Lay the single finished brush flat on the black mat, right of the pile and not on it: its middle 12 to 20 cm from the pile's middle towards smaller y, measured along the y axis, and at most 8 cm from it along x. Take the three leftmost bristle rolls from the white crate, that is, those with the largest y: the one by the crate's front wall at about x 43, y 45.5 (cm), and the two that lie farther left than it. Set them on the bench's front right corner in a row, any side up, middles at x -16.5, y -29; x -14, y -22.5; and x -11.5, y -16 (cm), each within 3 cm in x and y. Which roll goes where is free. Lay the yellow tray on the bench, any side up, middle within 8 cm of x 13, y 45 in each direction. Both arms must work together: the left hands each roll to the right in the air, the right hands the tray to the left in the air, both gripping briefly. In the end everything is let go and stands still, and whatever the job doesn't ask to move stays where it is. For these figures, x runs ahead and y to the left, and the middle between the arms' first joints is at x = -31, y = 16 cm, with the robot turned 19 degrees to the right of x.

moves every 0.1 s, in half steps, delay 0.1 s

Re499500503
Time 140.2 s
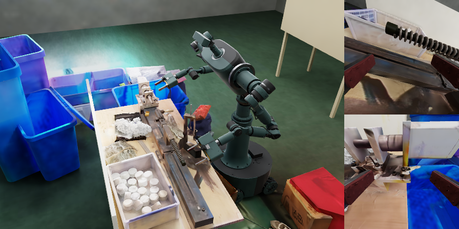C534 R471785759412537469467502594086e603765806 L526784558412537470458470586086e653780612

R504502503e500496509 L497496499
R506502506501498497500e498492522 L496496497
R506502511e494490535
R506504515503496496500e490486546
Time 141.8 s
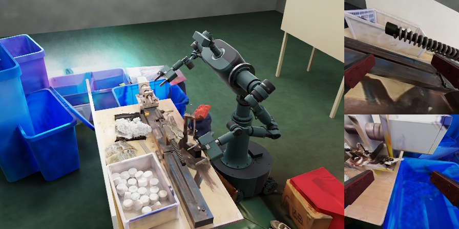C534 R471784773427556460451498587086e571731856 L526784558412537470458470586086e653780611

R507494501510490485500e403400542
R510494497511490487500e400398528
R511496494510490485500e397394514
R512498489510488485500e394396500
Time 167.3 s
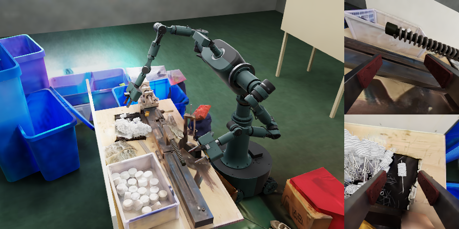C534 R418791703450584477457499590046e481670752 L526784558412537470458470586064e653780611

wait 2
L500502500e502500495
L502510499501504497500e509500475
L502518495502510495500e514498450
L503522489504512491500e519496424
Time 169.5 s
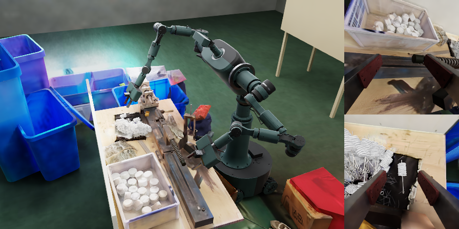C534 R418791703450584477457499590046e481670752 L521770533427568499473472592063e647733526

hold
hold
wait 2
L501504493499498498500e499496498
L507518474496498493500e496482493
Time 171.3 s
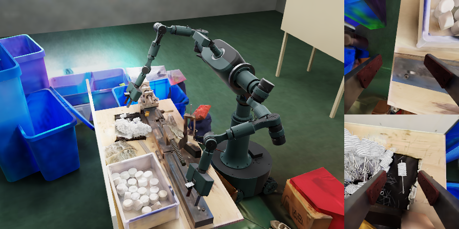C534 R418791703450584477457499590046e481670752 L516780480474592470457517589063e605697518

L399504535504506495500e388500532
L398512556507508496500e395510537
L407518563508506498500e408518540
L419524570511506499500e423520538
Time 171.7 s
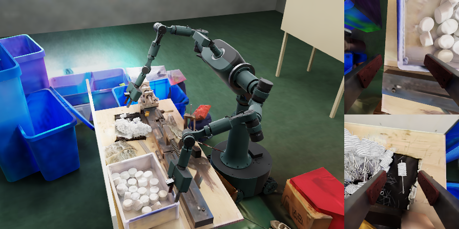C534 R418791703450584477457499590046e481670752 L494782490475594475462514591063e583697525

L434524564509506500500e439520534
L451518553507504501500e458516524
L474512532504504500500e478510514
L490504512e491504505
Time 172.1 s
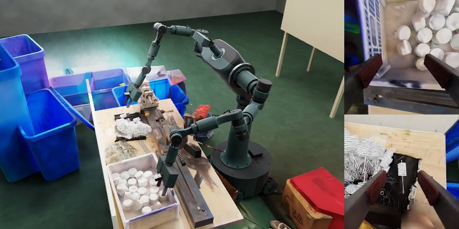C534 R418791703450584477457499590046e481670752 L483785501474595482465509593063e572700530

hold
hold
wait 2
L497508499499504498500e495506503
L489528492494514497500e481518512
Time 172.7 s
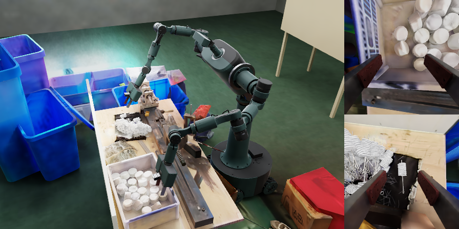C534 R418791703450584477457499590046e481670752 L483786501474595482467509594063e570702532

L482550487486524494500e470530520
L480558488482530491500e465538528
L482552491485528492500e469538528
L489538497490516494500e479528520
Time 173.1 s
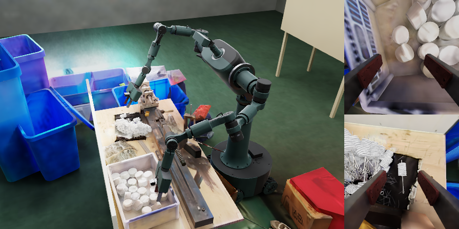C534 R418791703450584477457499590046e481670752 L479797498475594476488522597063e565707535

L496516500496506497500e491512509
L498504501
hold
hold
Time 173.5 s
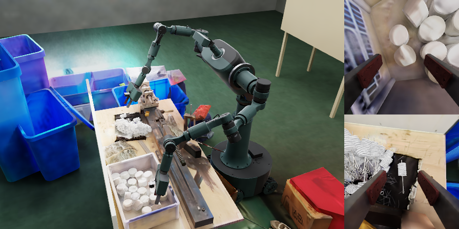C534 R418791703450584477457499590046e481670752 L478798498475594475490523597063e563710537

hold
L500504500500500500495
L500506500500500500495
L500508500
L500508500
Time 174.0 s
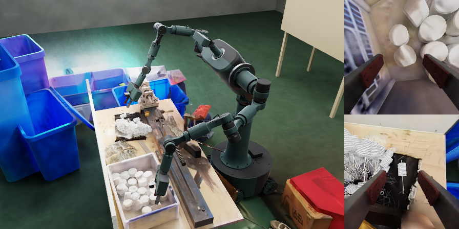C534 R418791703450584477457499590046e481670752 L478799498475594475490523597059e563710537

L501508502
L500508500
L498508501
L498508501
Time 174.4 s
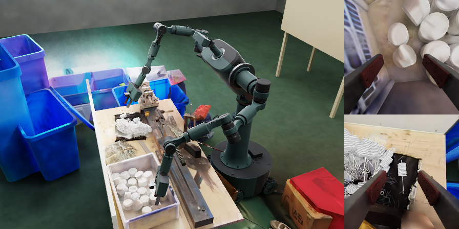C534 R418791703450584477457499590046e481670752 L478801498475594475490523597059e563712538

L500508500
L500508500
L500506500
hold
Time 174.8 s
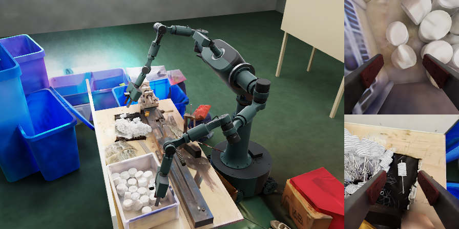C534 R418791703450584477457499590046e481670752 L478803498475594475490523597059e562712538

hold
hold
hold
R500500500500500500520 L502504499
R500500500500500500520 L502506499
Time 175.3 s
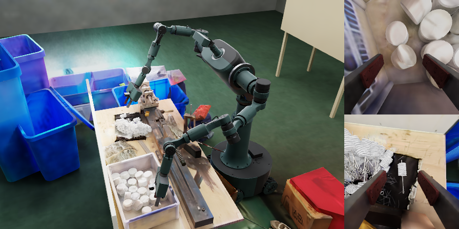C534 R418791703450584477457499590059e481670752 L478803498475594475490523597059e562713538

R500500500500500500507 L503512496
L503516496
L502516499
L501514497
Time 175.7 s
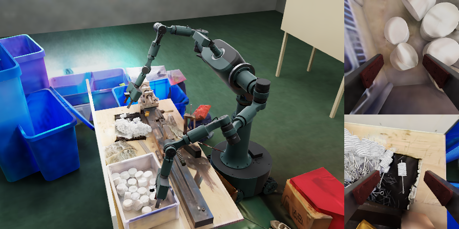C534 R418791703450584477457499590066e481670752 L479806498475594475490523597059e562715539

L501512497
L501512497
L501510497
L502508499
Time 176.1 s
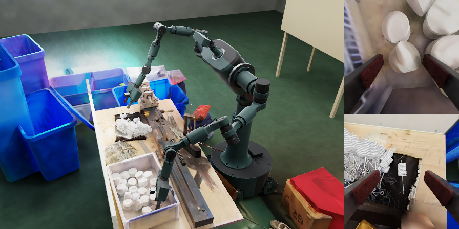C534 R418791703450584477457499590066e481670752 L479808497476594475490523597059e561717540

L500506500
L500508500
L500508500
L501508497
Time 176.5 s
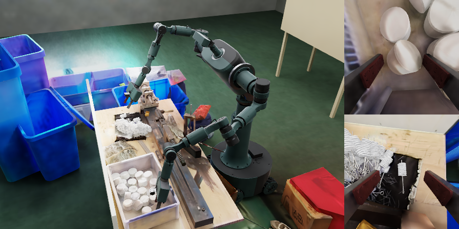C534 R418791703450584477457499590066e481670752 L479810497476594475490523597059e561718540

L501508497
L500508500
L499506498
L499508498
